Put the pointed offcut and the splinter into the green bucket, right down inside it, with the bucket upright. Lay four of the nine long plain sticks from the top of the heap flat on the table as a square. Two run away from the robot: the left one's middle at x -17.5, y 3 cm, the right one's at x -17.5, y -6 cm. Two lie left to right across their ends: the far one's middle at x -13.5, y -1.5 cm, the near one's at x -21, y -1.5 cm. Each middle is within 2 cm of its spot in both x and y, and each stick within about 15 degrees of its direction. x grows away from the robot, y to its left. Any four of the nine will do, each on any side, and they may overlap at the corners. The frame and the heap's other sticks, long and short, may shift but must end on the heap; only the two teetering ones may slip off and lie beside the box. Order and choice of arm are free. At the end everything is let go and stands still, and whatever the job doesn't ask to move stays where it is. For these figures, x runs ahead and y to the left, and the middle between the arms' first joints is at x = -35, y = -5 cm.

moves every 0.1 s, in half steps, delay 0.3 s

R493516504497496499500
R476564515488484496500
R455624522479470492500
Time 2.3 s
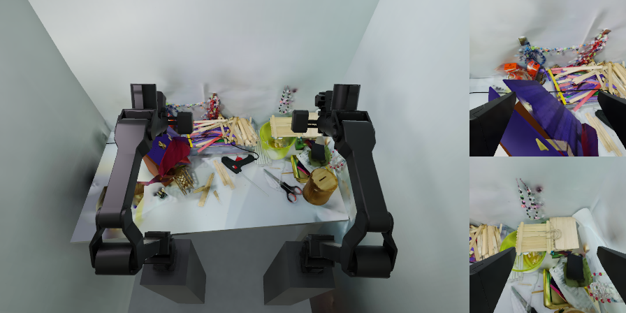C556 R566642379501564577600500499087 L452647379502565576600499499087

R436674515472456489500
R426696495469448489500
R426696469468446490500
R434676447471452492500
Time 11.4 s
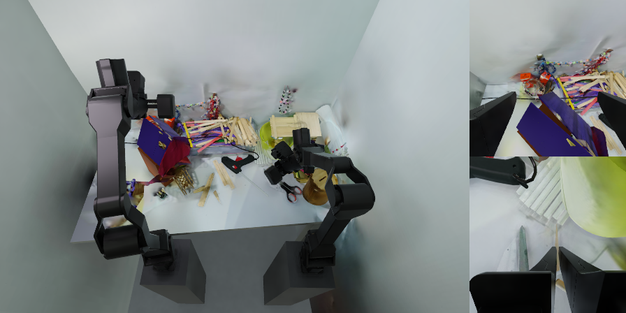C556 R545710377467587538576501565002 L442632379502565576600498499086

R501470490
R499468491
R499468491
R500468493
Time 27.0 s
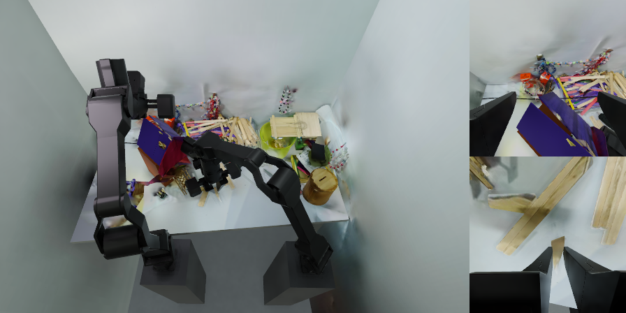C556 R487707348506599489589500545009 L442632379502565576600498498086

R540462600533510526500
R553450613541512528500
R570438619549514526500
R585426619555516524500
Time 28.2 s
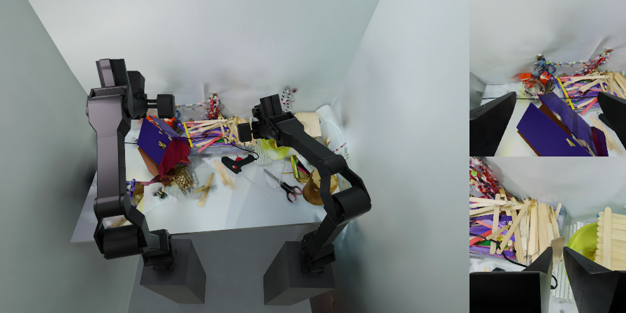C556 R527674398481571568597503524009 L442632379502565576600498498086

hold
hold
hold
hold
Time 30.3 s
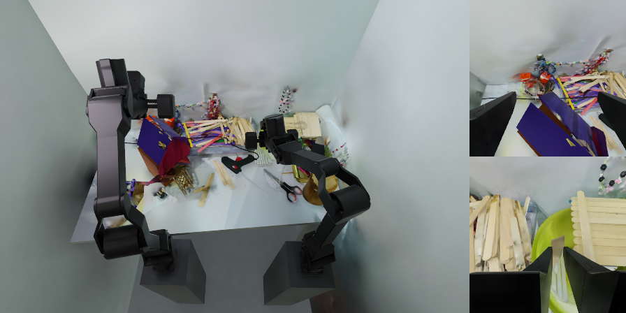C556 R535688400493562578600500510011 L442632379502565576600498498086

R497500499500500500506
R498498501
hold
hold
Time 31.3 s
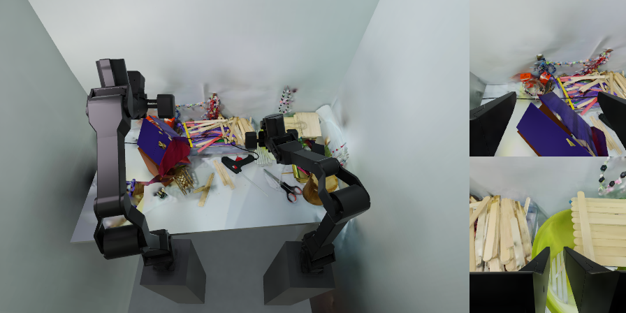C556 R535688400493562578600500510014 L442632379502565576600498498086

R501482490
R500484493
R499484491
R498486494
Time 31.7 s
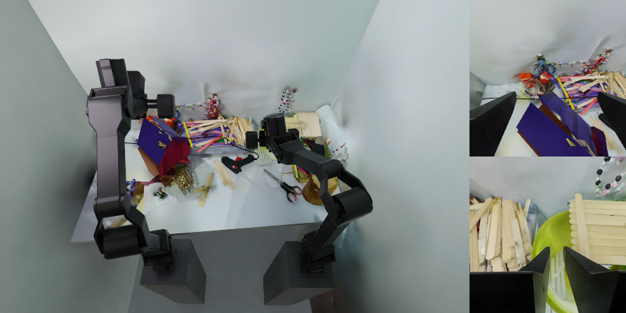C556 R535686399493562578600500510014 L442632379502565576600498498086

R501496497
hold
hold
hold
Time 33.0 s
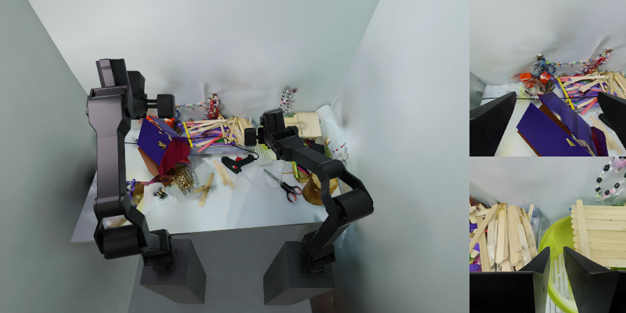C556 R533682400493564576600501509014 L442632379502565576600498498086

R455494531485508502500
R453494530485510502500
R452496525482510502500
R451498524484510501500
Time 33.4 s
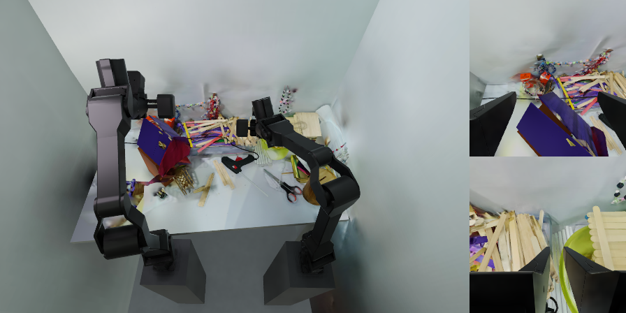C556 R526681405495571570600504503014 L442632379502565576600498498086

R451500517484512501500
R454502513486512500500
R456502509486512500500
R460504504487510499500
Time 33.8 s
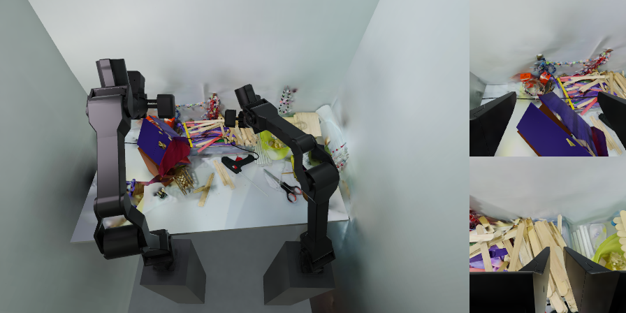C556 R516680410499578562600505496014 L442632379502565576600498498086

R467504500489510498500
R469506496491508496500
R472506494491508496500
R480506494492506498500
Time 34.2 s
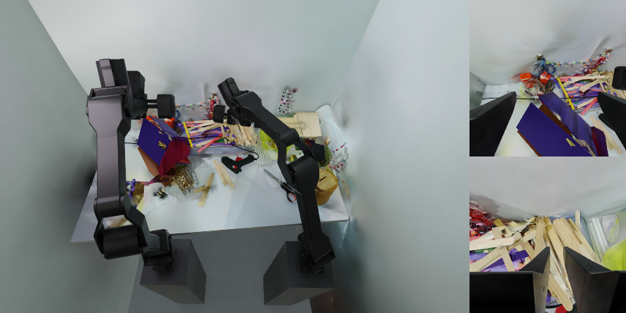C556 R508681412504584554599503488014 L442632379502565576600498498086

R486502497494504499500
R492502498
R494502499
hold
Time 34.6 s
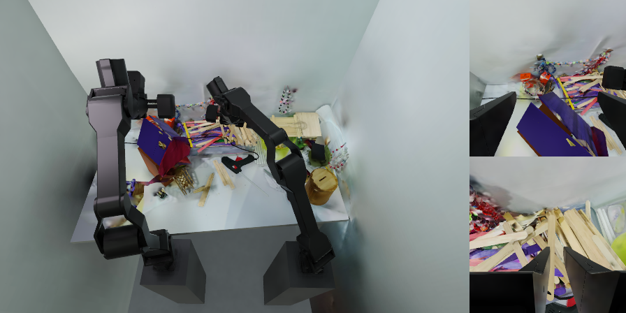C556 R503682411508587549598501482014 L442632379502565576600498498086

hold
hold
hold
R500512504500502500500
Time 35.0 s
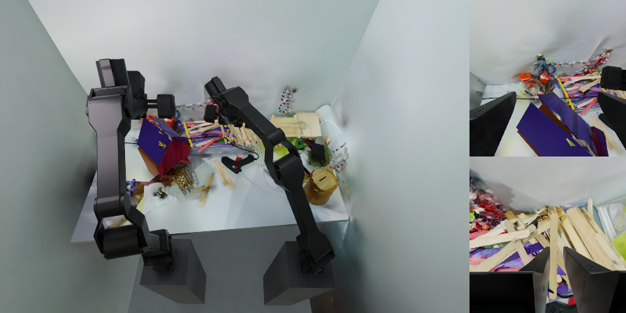C556 R502683410509587548598500482014 L442632379502565576600498498086

R502522511498504501500
R502528511496504500500
R500526512
R498528511496504500500
R498526508
R499520506
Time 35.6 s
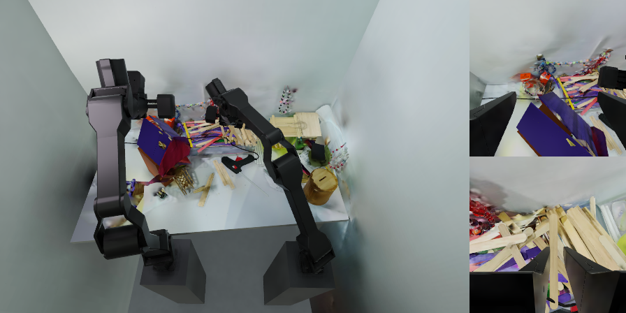C556 R502687412510588547598500480014 L442632379502565576600498498086

R501516502
R500510500500500500495
R500506500500500500495
R500500500500500500495
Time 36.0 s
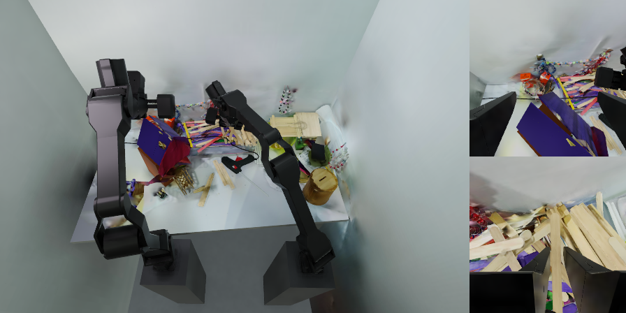C556 R502691414510589545597500478014 L442632379502565576600498498086

R500500500500500500495
R500500500500500500495
R500500500500500500495
R500500500500500500495
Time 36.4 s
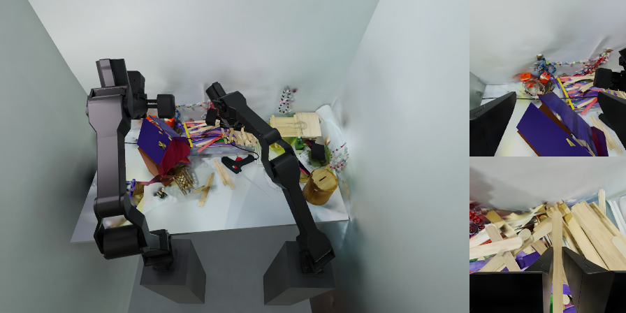C556 R502692414510589545597500478007 L442632379502565576600498498086

R501498502500484500506
R503494505500470500500
R500482500500474500500
R498476494500488500500
R497472492500496500500
R498474489
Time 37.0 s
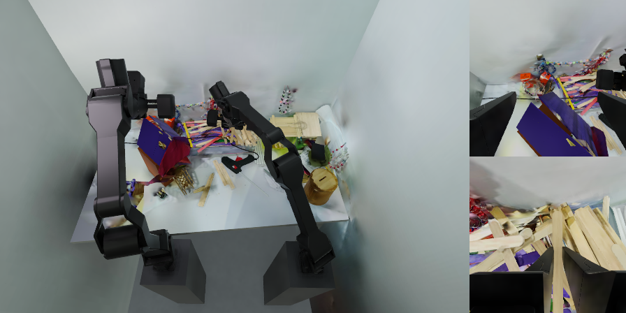C556 R503691414505589546599500490007 L442632379502565576600498498086

R498474485
R495474484
R495474484
R496474486
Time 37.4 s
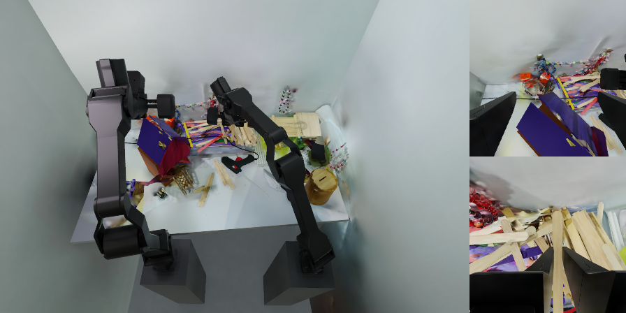C556 R502686413503589546600500493007 L442632379502565576600498498086

R496480490
R496482490
R497478488
R500478488
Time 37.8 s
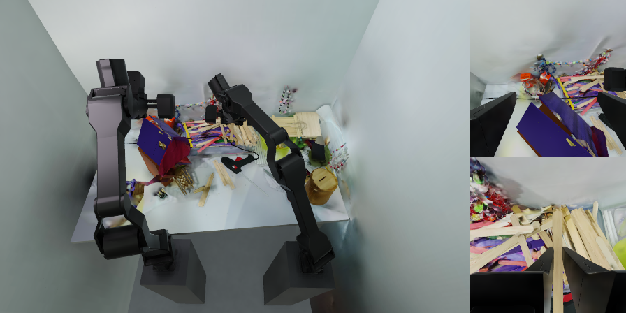C556 R501681410503589546600500494007 L442632379502565576600498498086

R498488494
R499496498
hold
hold
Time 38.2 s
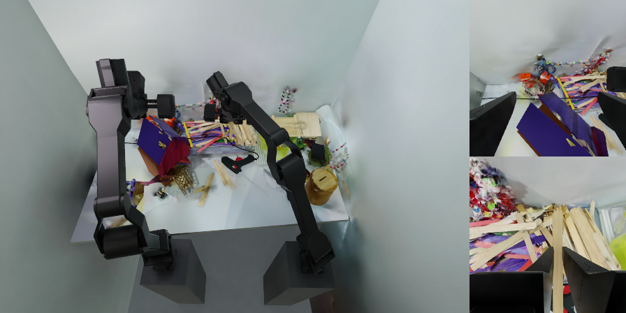C556 R501677408503589546600500494007 L442632379502565576600498498086

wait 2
R498500497
R495502489
R492508477
R488510465496498500500
R486514455
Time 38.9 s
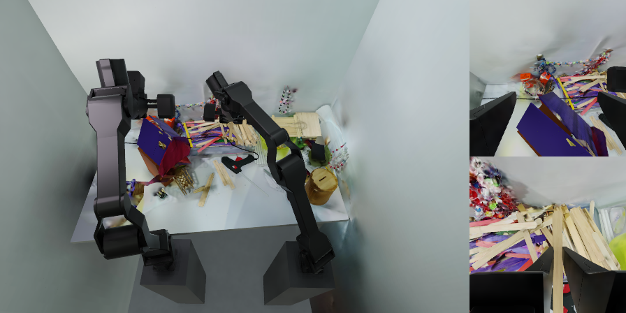C556 R501677407503589546600500494007 L442632379502565576600498498086

R484516441497498502500
R485520431495498503500
R490524424494498502500
R494528416494498502500
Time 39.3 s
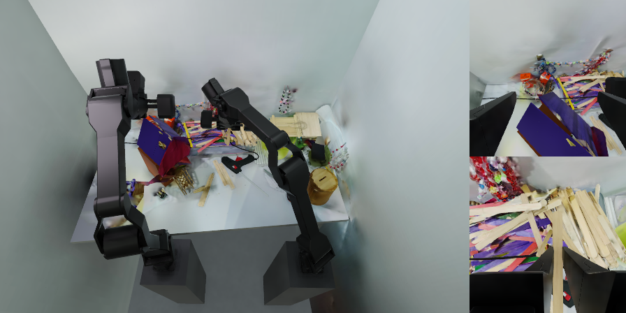C556 R498679400502590544600500495007 L442632379502565576600498498086

R499534408494498499500
R506538404494498499500
R513538404496498500500
R519544403494498502500
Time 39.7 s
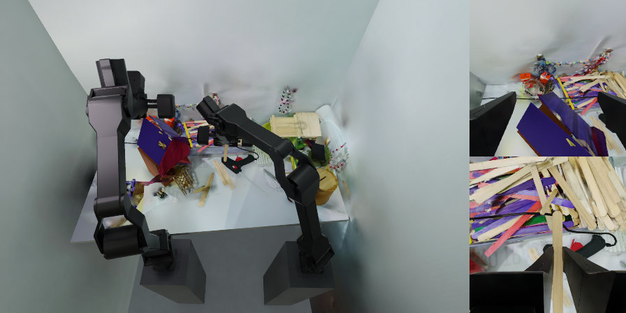C556 R496684384501591541600501496007 L442632379502565576600498498086

R527544405494498502500
R532546409494498499500
R536546415
R536542423497498499500
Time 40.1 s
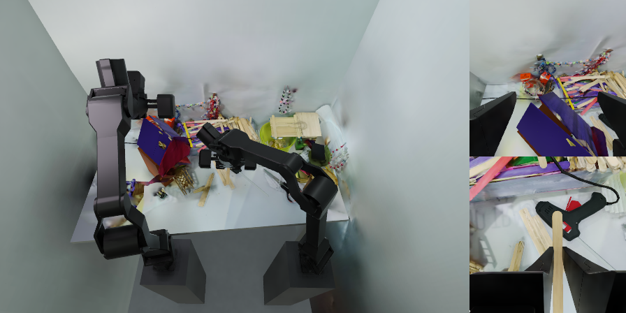C556 R499691365500593538600501497007 L442632379502565576600498498086

R537538432496498500500
R536536442
R529530453497500499500
R524522466
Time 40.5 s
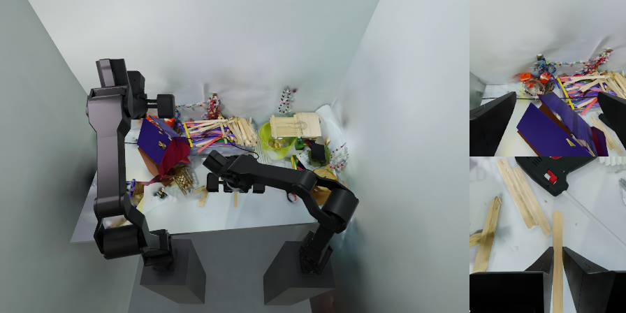C556 R506700348500593536600500498007 L442632379502565576600498498086

R513512483
R505504492
hold
hold
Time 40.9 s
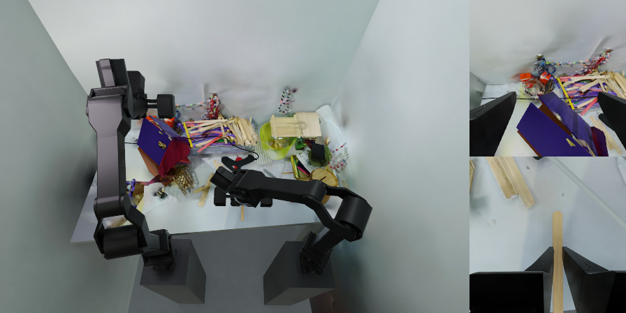C556 R511705340501594534600500499007 L442632379502565576600498498086

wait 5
R500512500
R500520500
R499522503
R498520501
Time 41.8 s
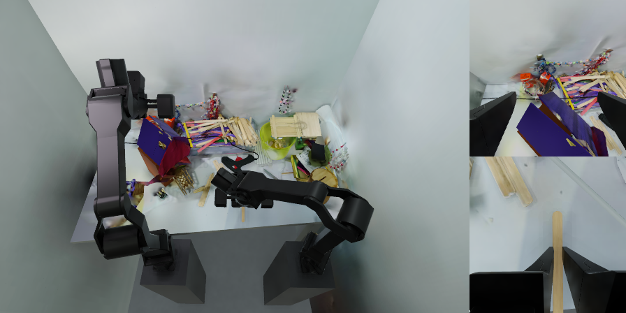C556 R511705339501594534600500498007 L442632379502565576600498498086

R500516500
R500514500
R501516502
R501516502
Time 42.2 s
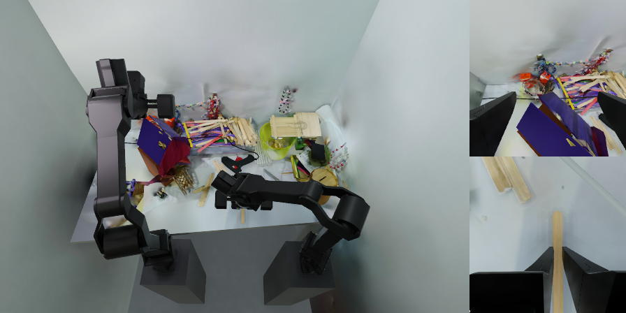C556 R511709339500594534600500498007 L442632379502565576600498498086

R500512500
R500506500499500498514
R500502500499500498511
R500500500500500500505
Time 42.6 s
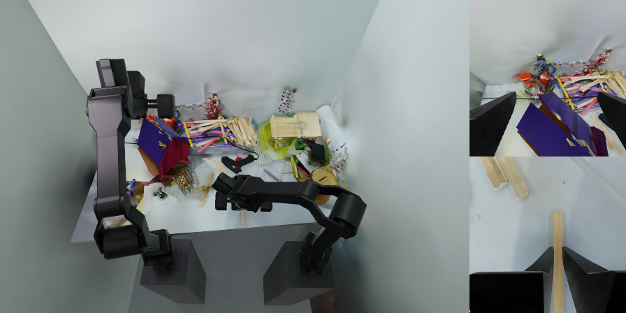C556 R512712339500594534600500498007 L442632379502565576600498498086

hold
R500500500500500500505
hold
hold
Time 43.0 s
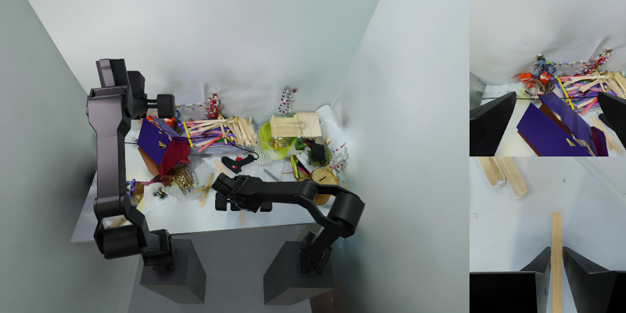C556 R512713339501594534600499498015 L442632379502565576600498498086

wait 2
R500488500
R502476499
R500480500
R500484500
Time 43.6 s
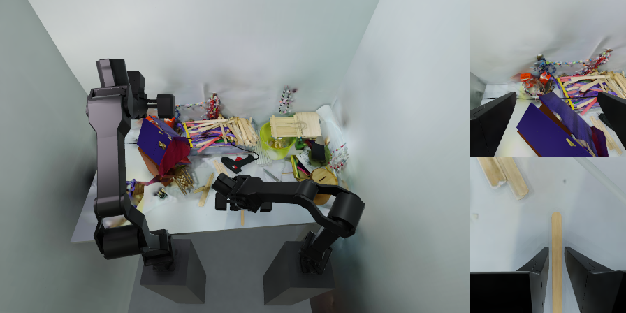C556 R511712339501594534600500498016 L442632379502565576600498498086

R500482500
R500486500
R500496500
hold
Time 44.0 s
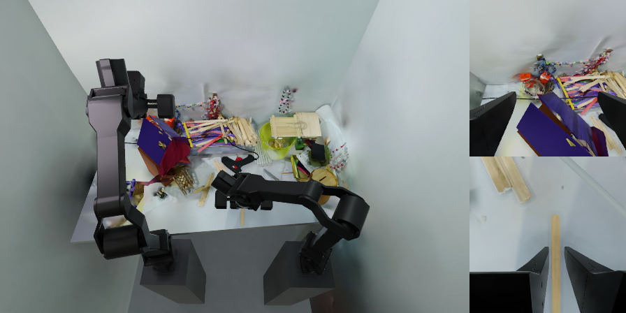C556 R512708339501594534600500498016 L442632379502565576600498498086

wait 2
R499498503
R491492513500498500500
R483486522497496499500
R477478536497494499500
R474472549497494499500
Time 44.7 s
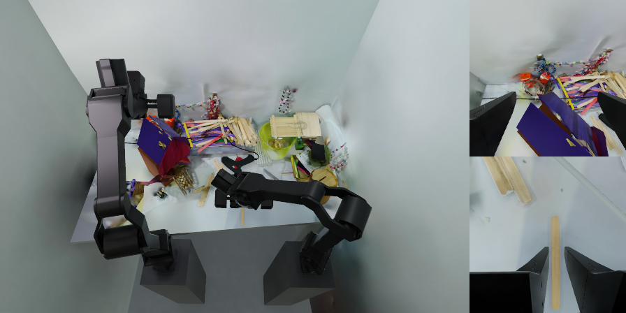C556 R511707340501594534600500498016 L442632379502565576600498498086

R470468561497492499500
R470466569496492498500
R472464579496490498500
R476462586497490499500
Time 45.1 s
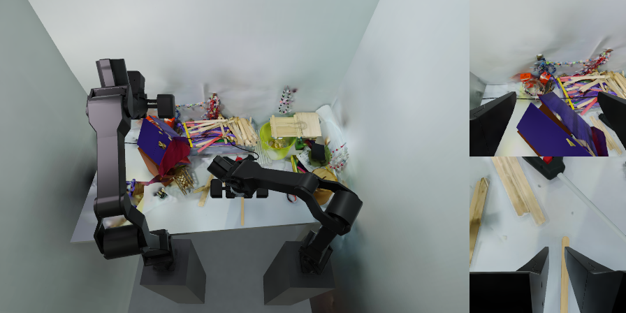C556 R507702348500595533600500502016 L442632379502565576600498498086

R481462593497490499500
R490464596497490499500
R498466598497488499500
R506468596498488501500
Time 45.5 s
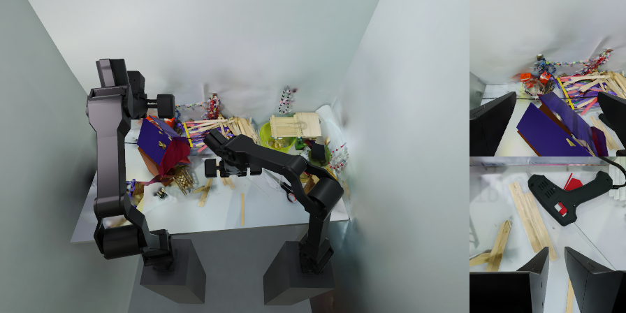C556 R502695364499595530600499508016 L442632379502565576600498498086

R513470591498488501500
R517474586498488501500
R524478582500490500500
R527484573501490502500
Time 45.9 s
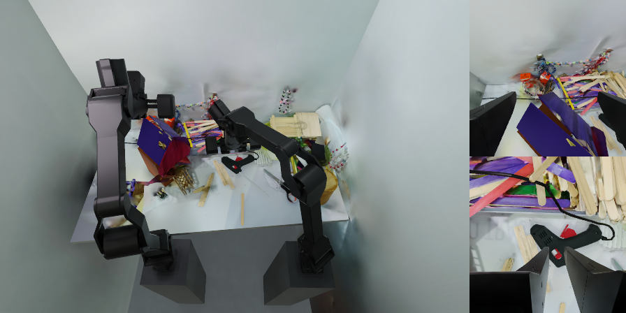C556 R502689383496596528599499516016 L442632379502565576600498498086

R528484563501492502500
R528488551502494499500
R523492540502494499500
R518496529
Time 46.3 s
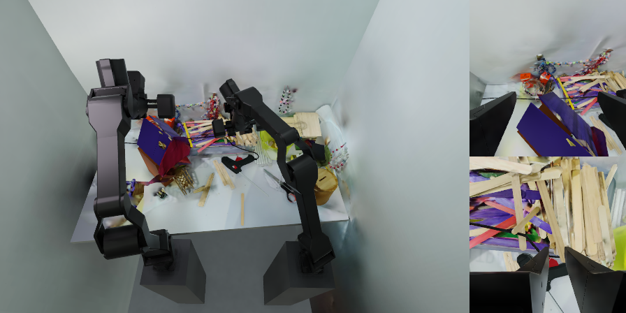C556 R507685399494596528597500523016 L442632379502565576600498498086

R512498519
R504498507
hold
hold
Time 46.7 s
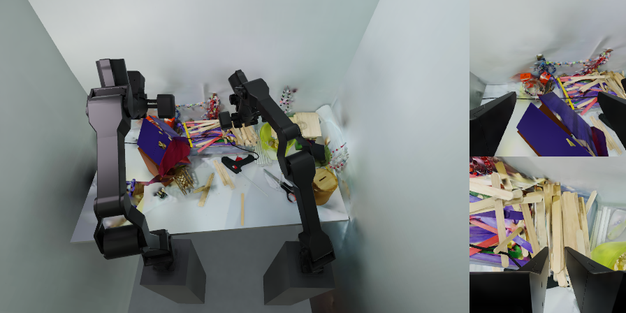C556 R511684407493596528597499526016 L442632379502565576600498498086

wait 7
R500512500498498501500
R500524500496498500500
R497530499
R498528501496500498500
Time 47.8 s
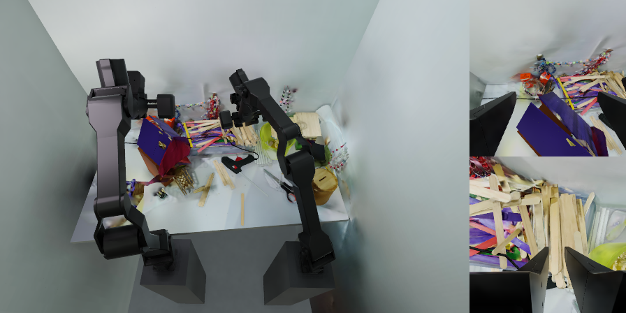C556 R512684407493596528597499526016 L442632379502565576600498498086

R498530501
R500528500
R500516500500500500495
R500502500500500500495
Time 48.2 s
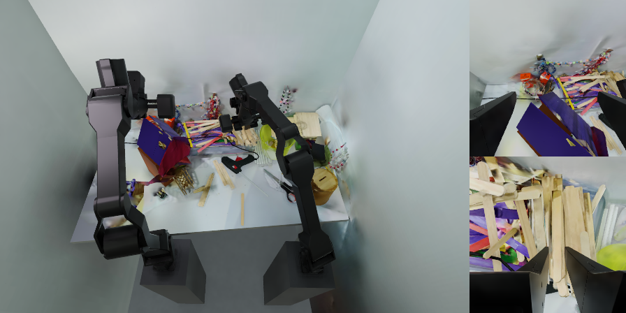C556 R511690407493597525596500527016 L442632379502565576600498498086

R500500500500500500495
R500502500500500500495
R499502498498500501495
R499502498497500499495
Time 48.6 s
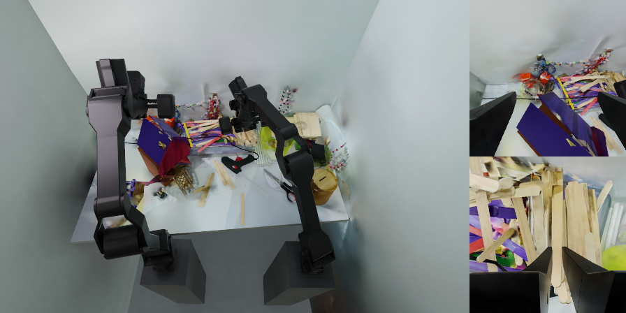C556 R511692407493597525596500527010 L442632379502565576600498498086

R500500500500500500495
R500500500500500500495
R504502491500500500506
R504502481
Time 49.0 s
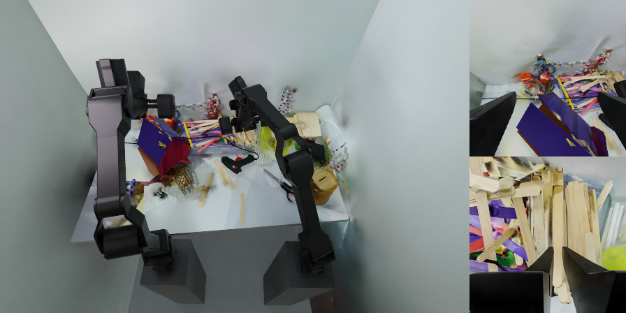C556 R511692407493597524596500527007 L442632379502565576600498498086

R507502474
R507504474
R507502474
R507502474
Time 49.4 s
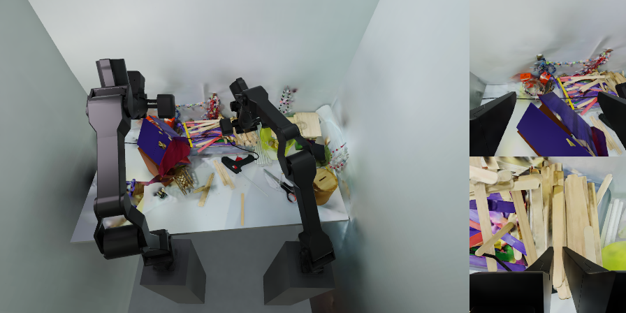C556 R512692405493597525596500527007 L442632379502565576600498498086

R505504473
R506502475
R506490480
R506480484
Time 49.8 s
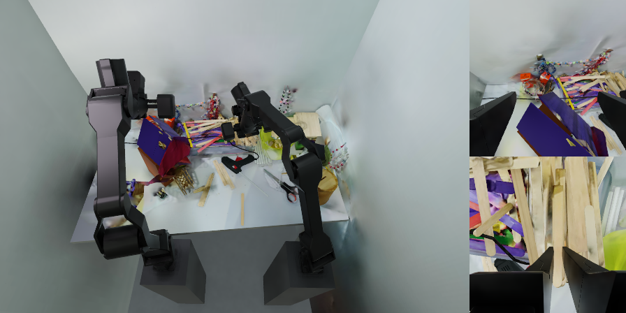C556 R513692400493597525596500527007 L442632379502565576600498498086

R502480489
R501476494
R500472496
R500466493
